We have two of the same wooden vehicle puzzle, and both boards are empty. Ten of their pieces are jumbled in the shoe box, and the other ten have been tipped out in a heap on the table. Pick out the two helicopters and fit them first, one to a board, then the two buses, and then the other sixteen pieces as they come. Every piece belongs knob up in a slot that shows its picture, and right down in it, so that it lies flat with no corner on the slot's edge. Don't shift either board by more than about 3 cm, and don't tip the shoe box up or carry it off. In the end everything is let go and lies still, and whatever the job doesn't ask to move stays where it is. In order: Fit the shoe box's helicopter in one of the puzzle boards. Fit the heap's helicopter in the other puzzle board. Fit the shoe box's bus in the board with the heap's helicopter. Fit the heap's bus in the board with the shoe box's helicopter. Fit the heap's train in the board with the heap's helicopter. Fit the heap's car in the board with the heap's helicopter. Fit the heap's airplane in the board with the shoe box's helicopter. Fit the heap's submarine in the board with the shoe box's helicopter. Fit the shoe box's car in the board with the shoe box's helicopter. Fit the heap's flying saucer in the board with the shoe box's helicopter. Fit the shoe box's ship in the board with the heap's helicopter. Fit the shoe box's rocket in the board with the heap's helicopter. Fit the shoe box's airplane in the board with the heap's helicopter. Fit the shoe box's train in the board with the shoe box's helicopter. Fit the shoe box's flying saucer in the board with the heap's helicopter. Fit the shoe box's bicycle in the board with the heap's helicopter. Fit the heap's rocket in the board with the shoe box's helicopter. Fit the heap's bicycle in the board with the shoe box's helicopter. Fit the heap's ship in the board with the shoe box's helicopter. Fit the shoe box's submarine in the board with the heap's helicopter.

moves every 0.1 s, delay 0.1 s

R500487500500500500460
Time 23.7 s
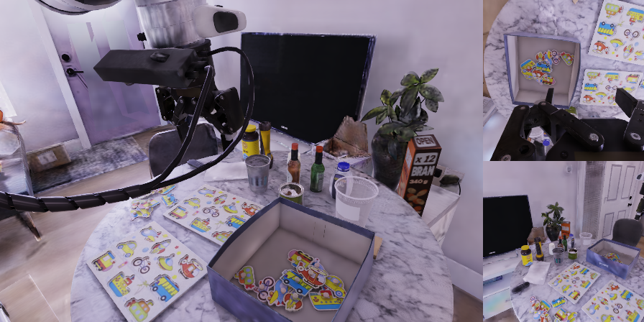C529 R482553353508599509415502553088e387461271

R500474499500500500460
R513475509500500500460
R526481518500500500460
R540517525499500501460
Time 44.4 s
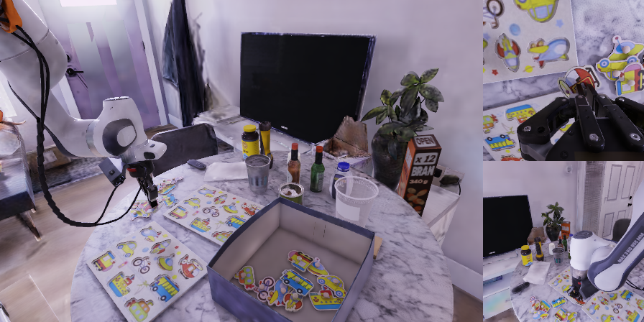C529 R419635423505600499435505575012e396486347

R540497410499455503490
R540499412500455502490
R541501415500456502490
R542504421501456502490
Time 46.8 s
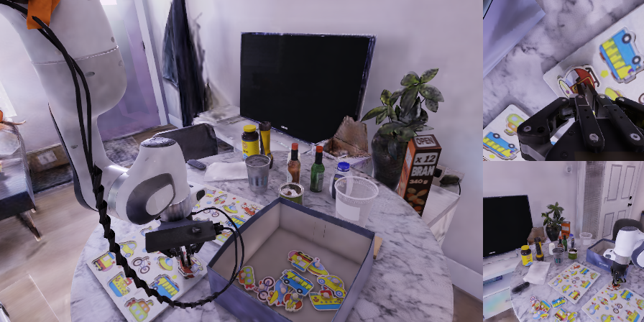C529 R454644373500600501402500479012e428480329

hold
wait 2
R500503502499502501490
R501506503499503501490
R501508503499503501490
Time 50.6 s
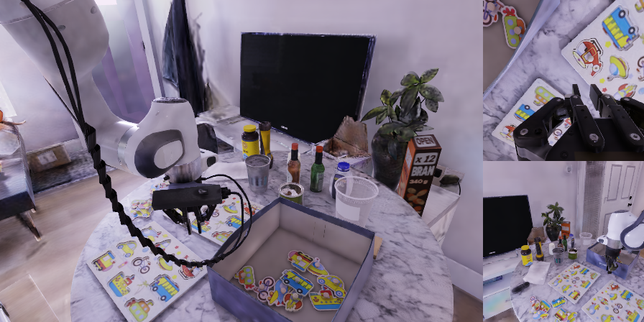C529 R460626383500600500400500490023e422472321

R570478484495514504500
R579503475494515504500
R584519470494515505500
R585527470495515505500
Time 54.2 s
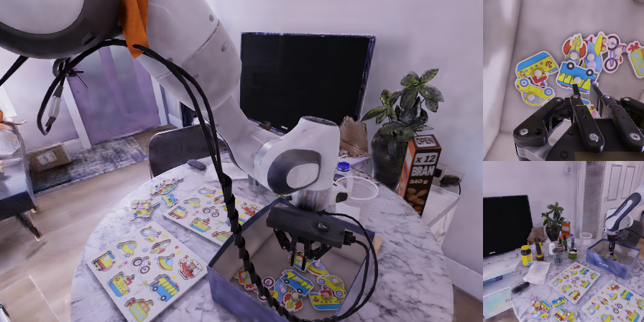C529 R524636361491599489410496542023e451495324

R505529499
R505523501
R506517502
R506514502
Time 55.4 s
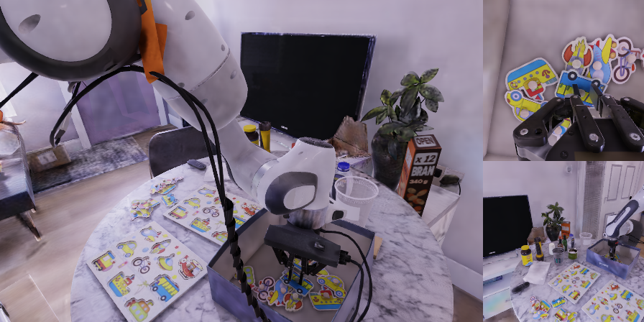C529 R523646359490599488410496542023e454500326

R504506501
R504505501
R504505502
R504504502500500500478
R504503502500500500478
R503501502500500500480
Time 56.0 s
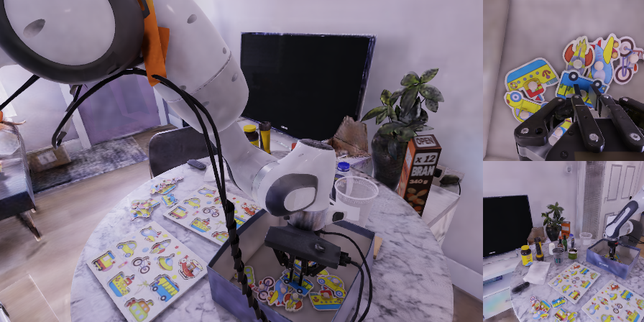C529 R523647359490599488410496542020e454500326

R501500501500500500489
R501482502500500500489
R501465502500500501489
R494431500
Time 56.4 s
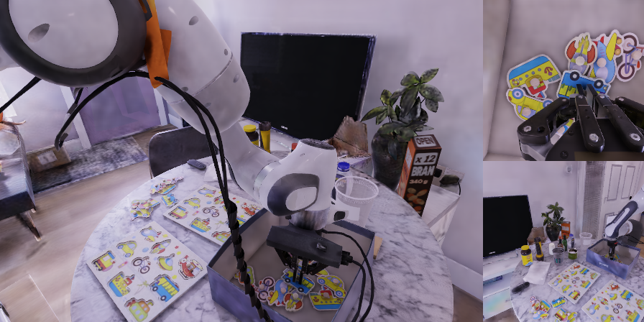C529 R525646360491599489409497542011e454500326

R484401496
R458391490500500501490
R433393484500500500490
R408419486501500500490
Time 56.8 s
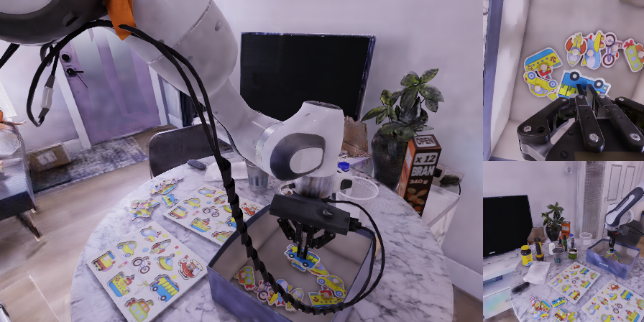C529 R525624362492599490410497542011e447489321

R393444490501499500490
R386467495501499500490
R388481498502499498490
R391495500503499497490
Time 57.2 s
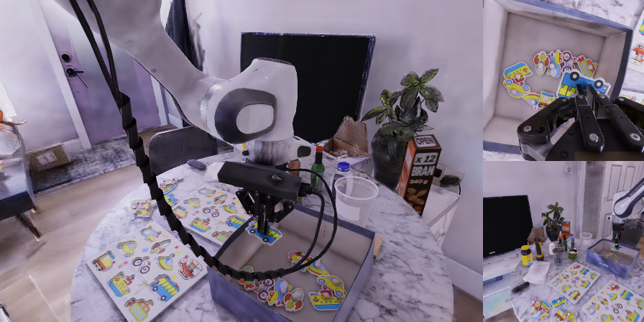C529 R501608363492599491409497542011e429471313

R393503499503500497490
R396519495503500497490
R399532493503500497490
R408550488503500497490
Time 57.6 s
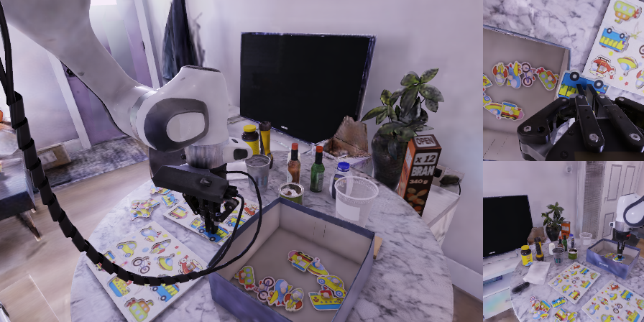C529 R471611366494600494409497541011e417465309

R417563484503500497490
R435568480503500497490
R449571479503500497490
R468560481502501498490
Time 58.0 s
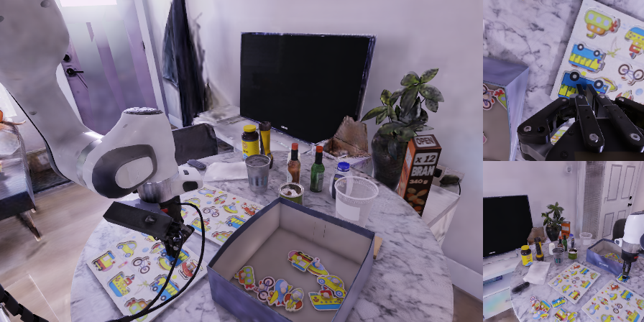C529 R448628364498600498408499540011e416467314

R481549483502501498490
R493531487
R499516490
R501506493
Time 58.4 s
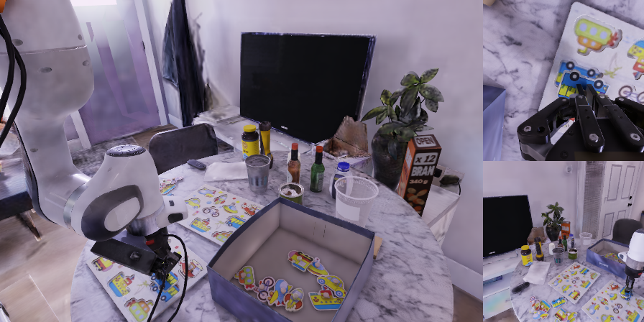C529 R441642361499600500408499540011e423475326

R502500495
R502498496
R501498495
R501498495
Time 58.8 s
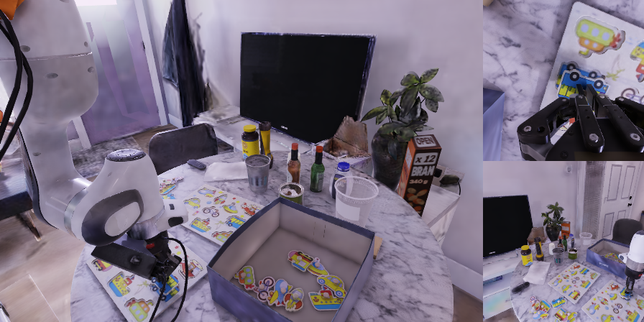C529 R441644361499600500408499540011e423476328

R500498495
R499498496
R499498496
R499498496
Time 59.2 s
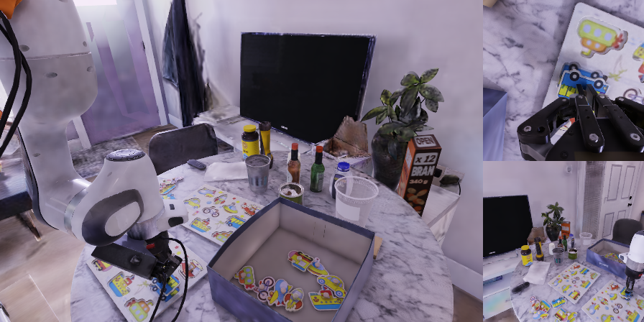C529 R442644360500600500409500540011e423476328

R499498497
R499498499
R500498500
R500498501
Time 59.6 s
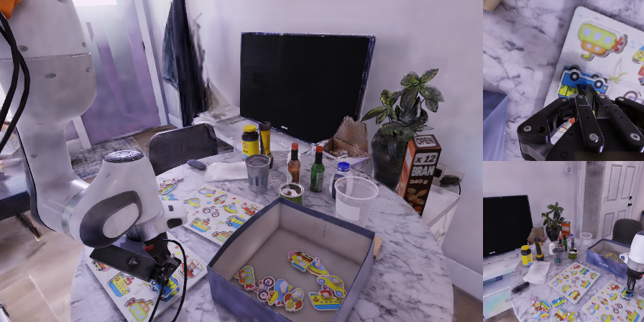C529 R441644359500600500409500541011e423476328

hold
hold
hold
hold
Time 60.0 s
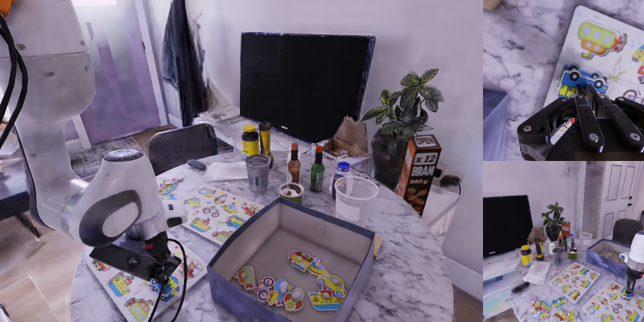C529 R442643360500600500409500541011e422476328

hold
R499503498
R498506497499501501490
R498509497
R498511498
R499512499
R500513500
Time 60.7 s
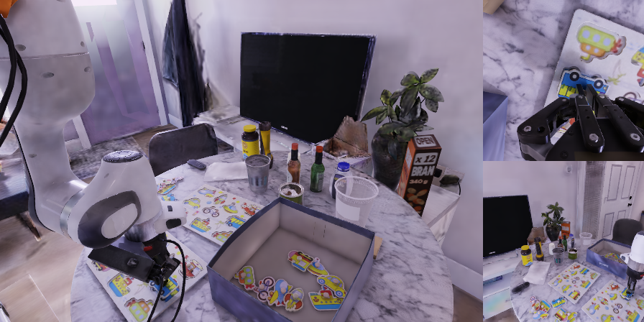C529 R441644358500600499409500541011e423476328

R501512501
R501512502
R502511503
R502511503
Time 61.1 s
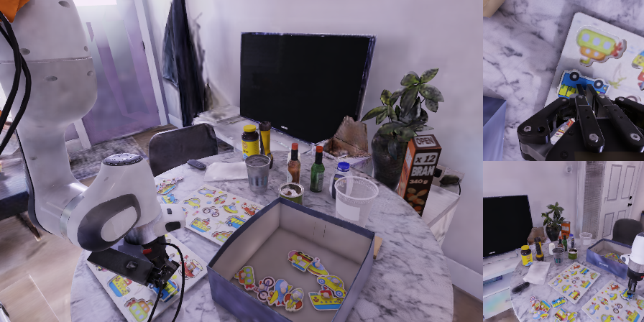C529 R440645358499600499409500541011e423477329

R503510504
R503510504
R503511504
R503511504
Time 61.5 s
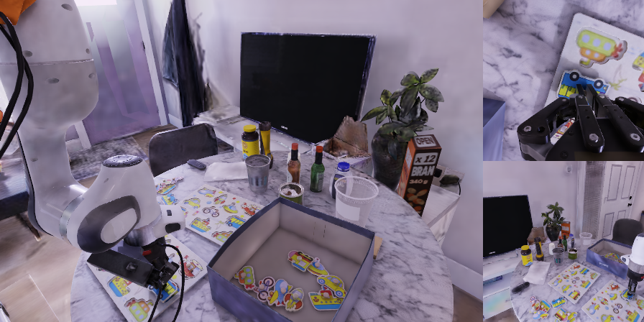C529 R440646357499600499409500541011e424478329

R503510504
R503510505
R504509505
R504508505
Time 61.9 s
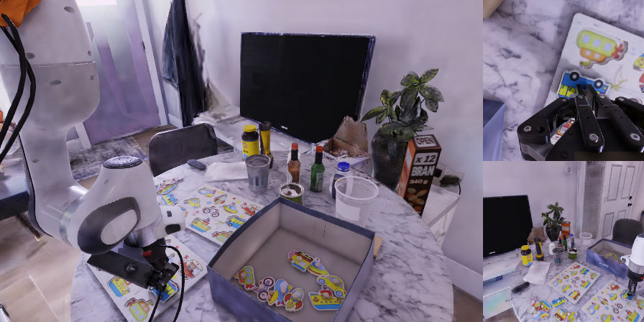C529 R440646358499600499409500541011e424478330

R503508504
R502506502
R501504501
hold
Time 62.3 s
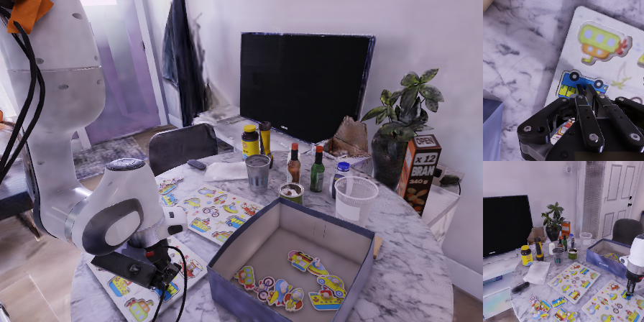C529 R441648359499600499409500541011e425480332

hold
hold
R500501499500501500519
R500501499500501500519
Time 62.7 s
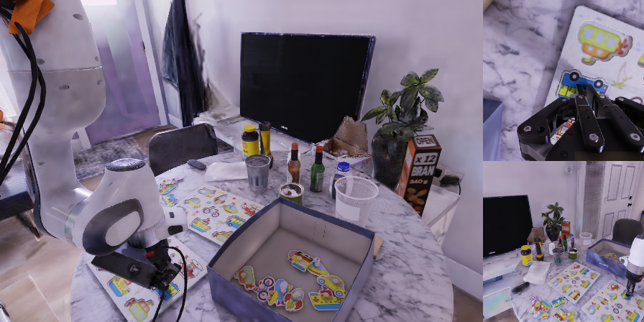C529 R441648359499600499409500541011e425480332

R501486501500501500518
R502470502500500500510
R509456519500500500494
R515444535499499500493
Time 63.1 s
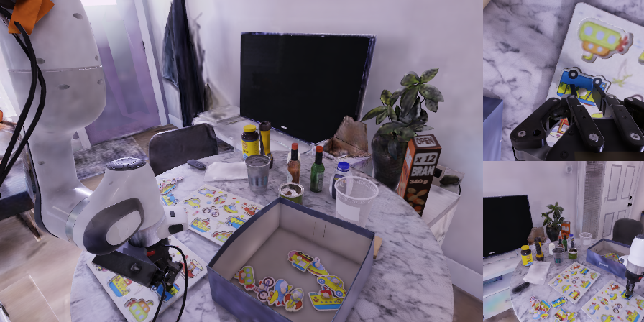C529 R442647360500600500409500542029e424479331

R512449562499496500495
R506459581499493500500
R492475591498490501500
R482490594497488501500
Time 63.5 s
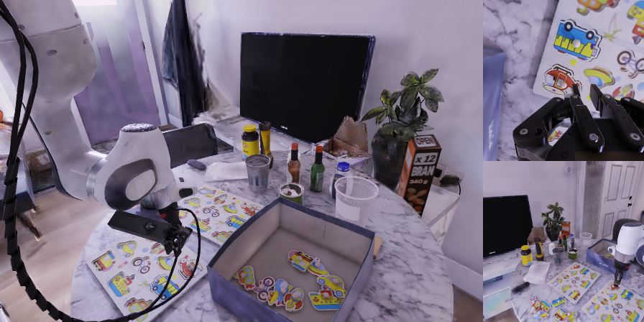C529 R446636375501600501408500538023e420473325

R475500592496487501500
R474507591496486501500
R476510589496485500500
R478509589496485500500
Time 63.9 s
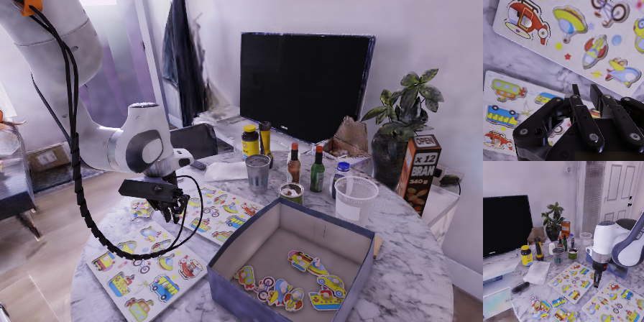C529 R438633406500600501403500525023e417480336

R480508589496485499500
R481506590496484499500
R480505583496484499500
R479503576496483499500
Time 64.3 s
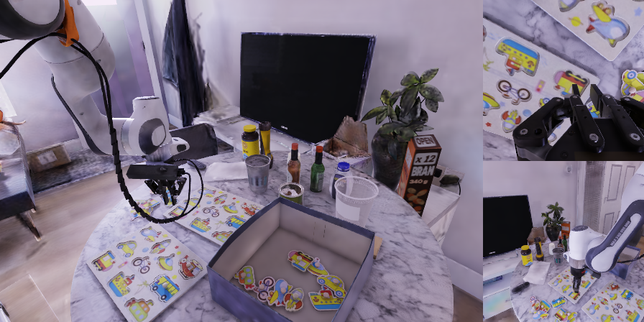C529 R430636432500600499401500512023e416491348

R481502560497484499500
R484499546497485499500
R489496529497488499500
R494493517497490499500
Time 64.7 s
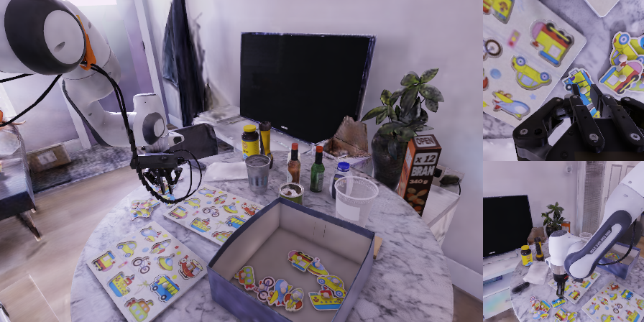C529 R422639449500600498400500500023e414502356

R498491508498492499500
R501489503498494499500
R502488500498495499500
R502487499498495499500
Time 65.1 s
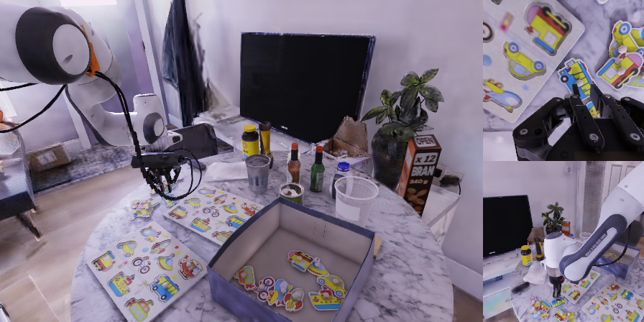C529 R421641453500600498400499496023e413506358

R502487499498495499500
R502487499498496499500
R502488498498497499500
R501490498
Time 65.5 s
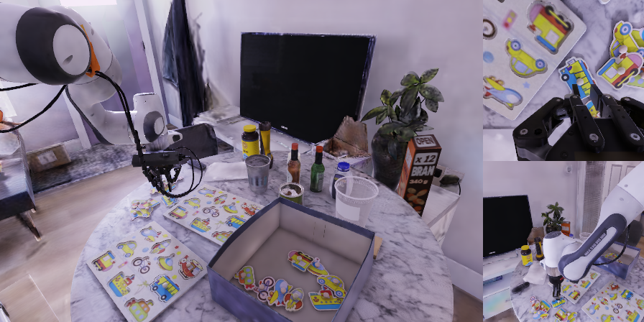C529 R421640453500600497400500494023e413506358

R501492497
R500495497
R500498497
R500500497
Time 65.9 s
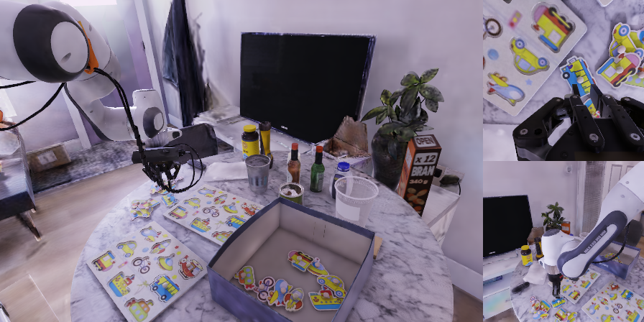C529 R421637453501600496400501492023e413505358

R500501497
R500501497
R500501497
hold
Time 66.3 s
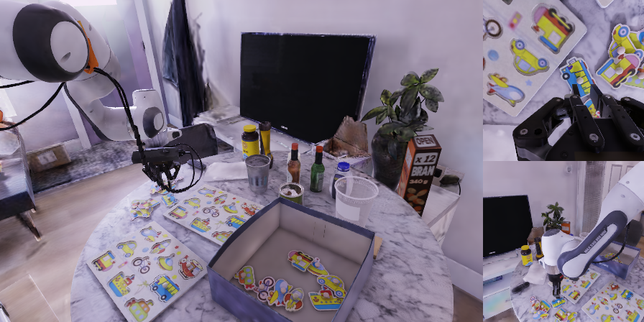C529 R421637453501600496400500492023e413505358

hold
hold
hold
hold
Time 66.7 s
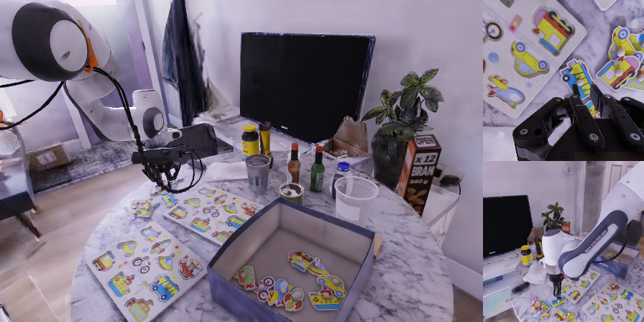C529 R421637452501600495400500492023e413504357

hold
R500501502
R500501502
R500513506502500500500
R500525509504500500500
R500529508504500500500
R501530506
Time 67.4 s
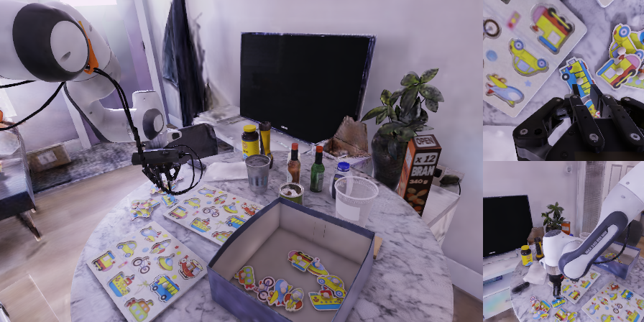C529 R421639453501600498400500492023e413505358

R502524504
R502517503
R503514503
R503514503
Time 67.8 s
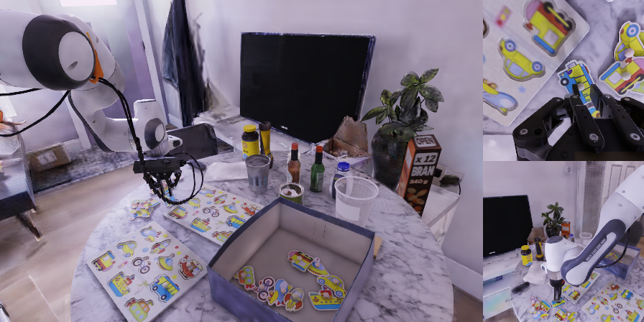C529 R420645453500600499400500492023e414508359

R503514502
R503515501
R503513500
R503511500
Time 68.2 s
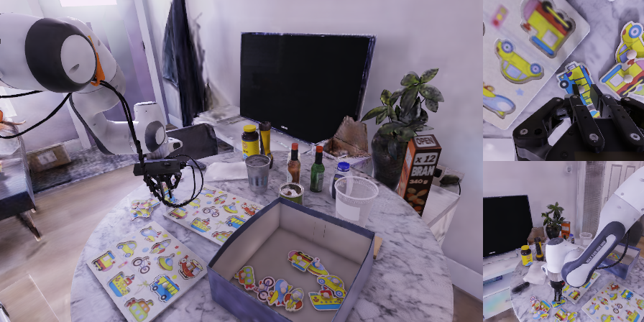C529 R420647452500600499400500492023e414509359

R503509501
R503507502
R504506503
R504506503
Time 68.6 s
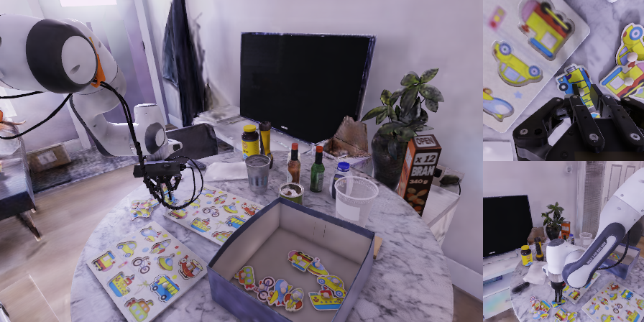C529 R420648452500600499400499492023e414509359

R504506503
R503505503
R501503504
R500500504
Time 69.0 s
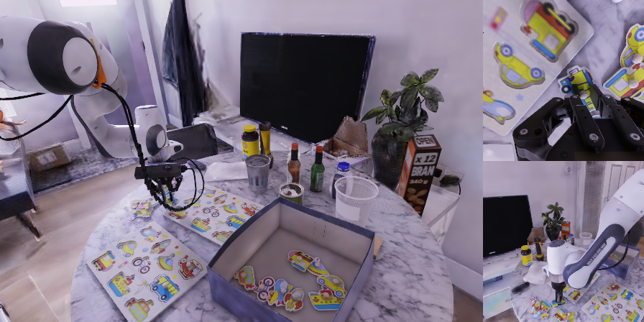C529 R421649451500600499400500492023e414510360

R499499504500500499477
R499499503500500499477
R499500501499501500480
R500500500499501500488
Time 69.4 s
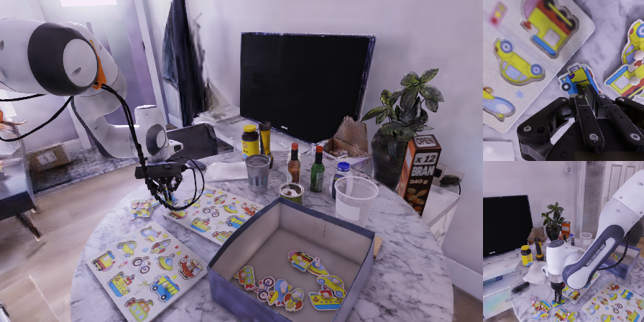C529 R421649453501600500400501491012e414511360

R501483498499501500488
R501466498499500500488
R504443491499506500490
R506425483498513501490
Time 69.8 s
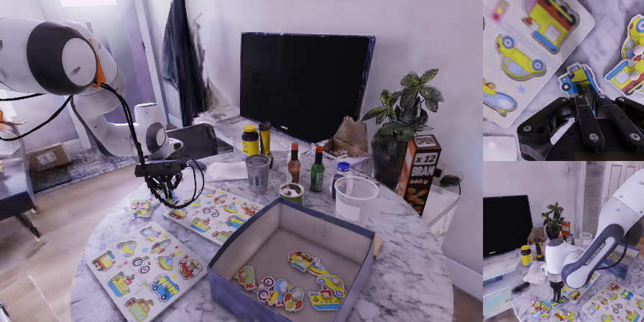C529 R422646454501600501400501493012e413509359

R519432470498529501490
R531447457498543502490
R542470449498555503490
R547487447498561503490
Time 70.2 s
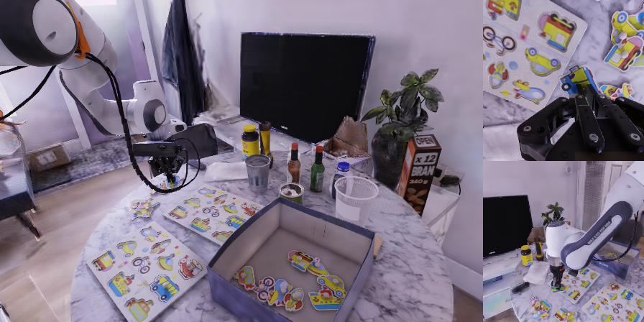C529 R429629452503600501402503522012e413498354

R548498450499564503490
R547502454501565503490
R546504459502566502490
R546505461502566502490
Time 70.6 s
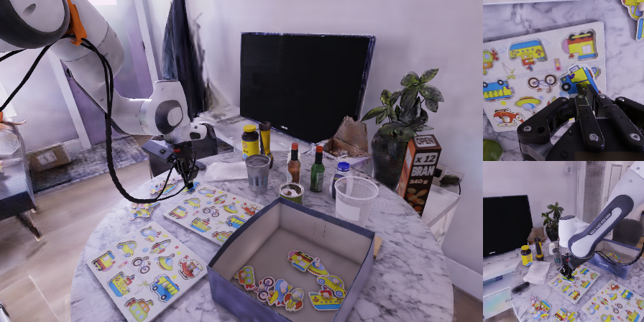C529 R448629440503600498436503576012e415494350

R545506462502567502490
R545508464503567502490
R546513465503567502490
R546518466502566502490
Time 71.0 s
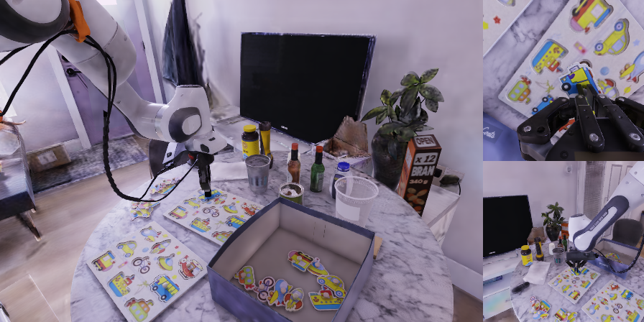C529 R465631430502600498499502600012e417494350

R546525467502566501490
R545530469502565501490
R536530475502559501490
R528528481502552501490
